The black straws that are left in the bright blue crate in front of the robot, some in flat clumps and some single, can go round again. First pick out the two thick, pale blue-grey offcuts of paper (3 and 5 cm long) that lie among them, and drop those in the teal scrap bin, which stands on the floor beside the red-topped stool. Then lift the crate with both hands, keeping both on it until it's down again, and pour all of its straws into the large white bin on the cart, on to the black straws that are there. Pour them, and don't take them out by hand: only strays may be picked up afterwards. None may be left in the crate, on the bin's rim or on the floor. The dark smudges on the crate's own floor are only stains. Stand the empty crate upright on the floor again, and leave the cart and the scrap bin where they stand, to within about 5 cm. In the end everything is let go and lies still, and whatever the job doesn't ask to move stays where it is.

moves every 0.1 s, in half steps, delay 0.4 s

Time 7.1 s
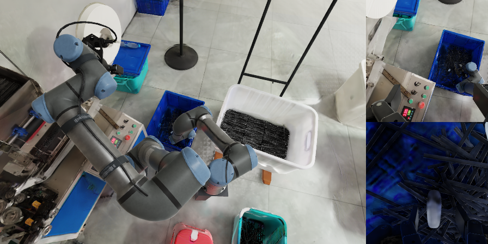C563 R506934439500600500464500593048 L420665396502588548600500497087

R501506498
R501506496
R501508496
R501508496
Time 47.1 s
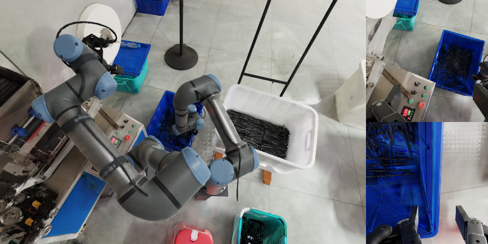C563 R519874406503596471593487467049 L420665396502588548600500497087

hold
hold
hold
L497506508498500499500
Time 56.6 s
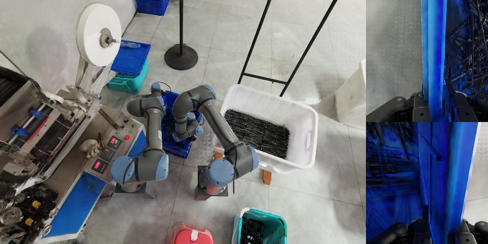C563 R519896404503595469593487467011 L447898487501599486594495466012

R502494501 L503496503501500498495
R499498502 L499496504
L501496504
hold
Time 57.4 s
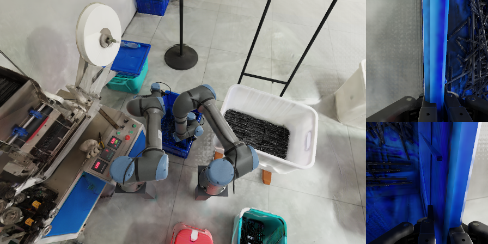C563 R520896403503595469593487467011 L447897488501599487594494466005

hold
R504478506 L504476508
R508454513 L508454513
R516414520 L514414520
R520390522 L518392521
R520372515 L518372515
R516372510 L514370509
R515372501 L511370500
R513372500 L511370500
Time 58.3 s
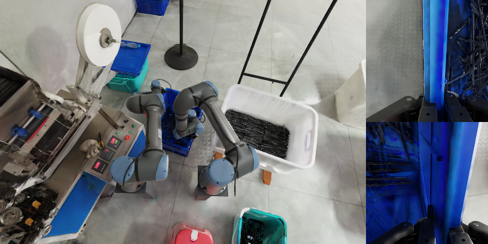C563 R522883406503595469593487467011 L449884491501599487594494466005

R513370498 L511370498
R513370498 L511370498
R513370498 L511370498
R511372498 L510370497
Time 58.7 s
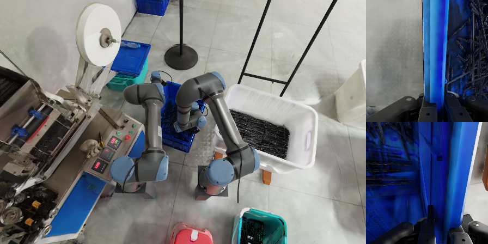C563 R524862408503595469593487467011 L451863492501599487594494466005

R511372498 L510372497
R513372498 L511372498
R513370498 L511370498
R513370498 L511370500
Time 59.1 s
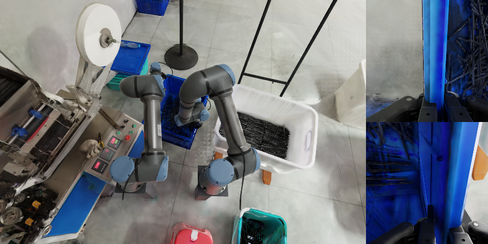C563 R526835407503595469593487467011 L453837492501599487594494466005

R513370498 L510370497
R513372498 L511372498
R517372500 L513370498
R520374498 L518372498
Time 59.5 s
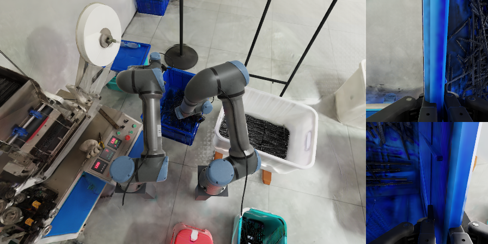C563 R527814407503595469593487467011 L455816492501599487594494466005

R530376500 L527374501
R536380500503502499490 L535374504502500501494
R548386502 L551378507504502499494
R554390502505502498490 L555380506
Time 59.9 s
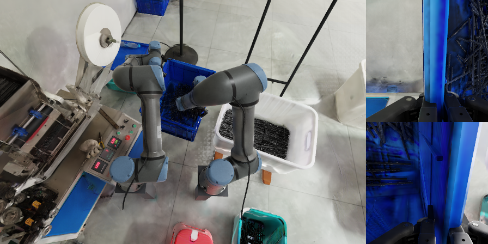C563 R530791407503595469594487467011 L458792491501599487594494466005

R565398502 L568388507504502499494
R571404502505502498490 L576392507504502499494
R580414502505504498490 L583402510507502498494
R585418504507504498490 L589406512507502498495
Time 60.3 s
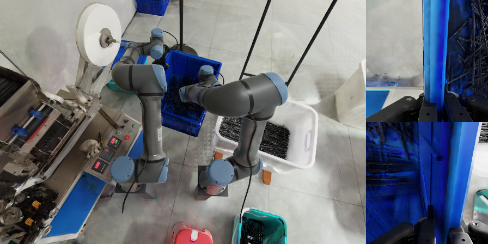C563 R537766407503595470593487466011 L466767492502599488594494465005

R590426504507504498490 L596414510507502498495
R594430505507502498490 L598416511507502498495
R594432505506504496490 L600420512505504498495
R596432504506502496490 L602424512505504498495
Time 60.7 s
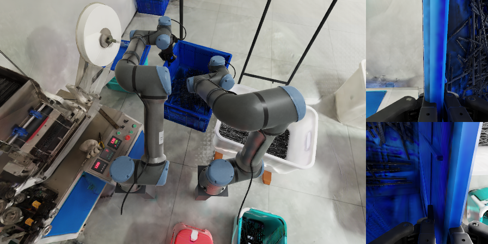C563 R551750407504596474592487464011 L481749493502600492593495464005

R596432504506504496490 L602426512505504498494
R596434504508502496490 L600426510505502498494
R577444504505504498490 L581440509505502498494
R563456503 L563456507
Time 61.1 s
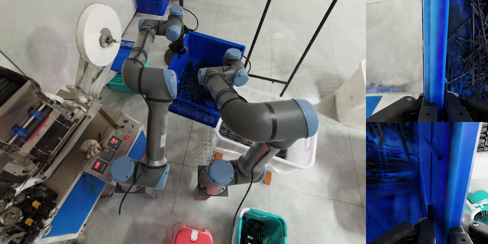C563 R567737408505597477591487462012 L500733496504600496592495461005

R532478500 L530484504
R516492501 L512496502
L496508499
L497506501
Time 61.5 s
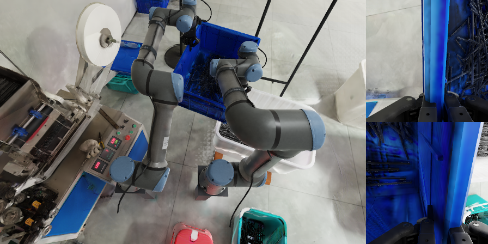C563 R582727409506598481590487459012 L515720497505600499591495459005

hold
hold
L497504501
L497504501
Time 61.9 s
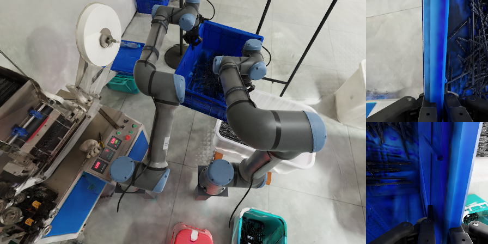C563 R583726409506598481590487459011 L517720497505600499591495459005

L497504501
R513506500505500498490 L508504501503500499494
R525510502508500496490 L516502501507500498494
R534514501510500495490 L525500500510500497494
R533512503510500497490 L525494502510500495494
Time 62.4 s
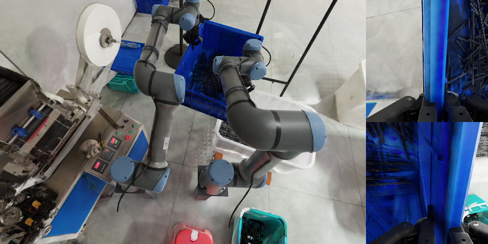C563 R583726409506598481590487459012 L517719497505600499591495460005

R532512500510500497490 L527496501508500494495
R534512501508502496490 L527494503508500496495
R534512499508502494490 L527494503510500497495
R534514501508502494490 L525494502510500497494
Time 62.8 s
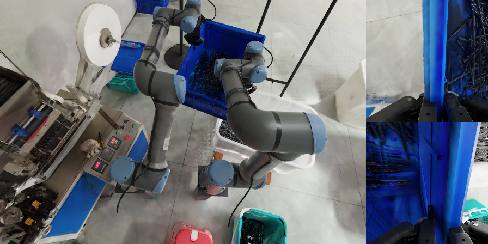C563 R588728409508599486590487459011 L521720497507600504591495459005

R523510500506500496490 L515496501507500498495
R525508500505500498490 L516494501507500498495
R527510501506500496490 L520494503508500496495
R535514502508500496490 L527494503510500497495
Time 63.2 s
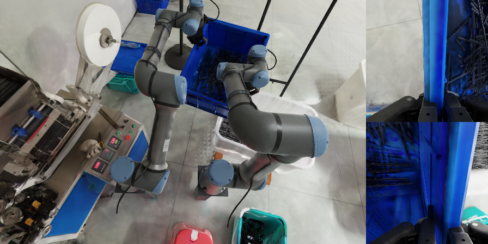C563 R593730410510599492590487458011 L526719497510599509591494459005

R534514501508502494490 L527494503508500496495
R534514501508502496490 L527492501510500497495
R534514501508502494490 L527492503510500497495
R535514502508500496490 L527492503510500497495
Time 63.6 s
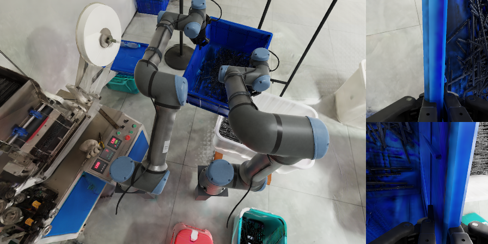C563 R597732410512599496590487457011 L530719498512598513591494458005

R535514502508500496490 L527494501510500497495
R535514504508500496490 L527494501510500497495
R533514503508502496490 L527492503510500497495
R533514503508502494490 L527492503508500496495
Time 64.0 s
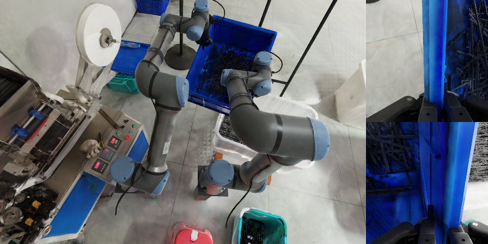C563 R603734411514599501589488456011 L536718498514597518590495458005

R535514502508502494490 L527494501508500496495
R535512502508500494490 L527494501510500497495
R535514504508500496490 L527492501510500497494
R533514503508500496490 L525494500510500497495
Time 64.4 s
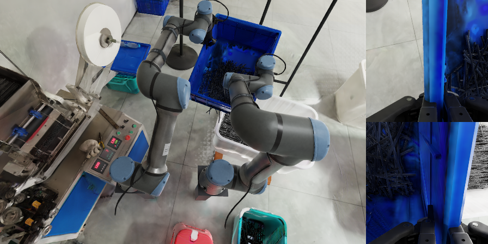C563 R608736412516599505589488455011 L541718498516596522590495457005

R535514504508502496490 L527492501510500497495
R533512503508502496490 L527494501510500497495
R534512506508502496490 L527492503510500497495
R534512506508500496490 L525494500508500496495
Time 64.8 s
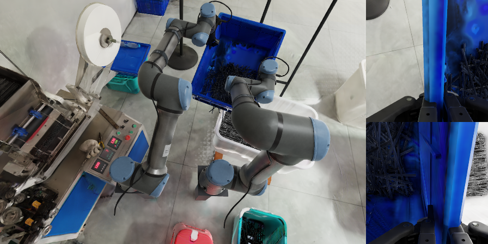C563 R614739413519598511588488455011 L546717497519594528590495457005

R535512504508500494490 L525492500508500496495
R535512504508500494490 L525492500508500496495
R535512504508502494490 L527492501510500495494
R535512504508502496490 L527492501510500497494
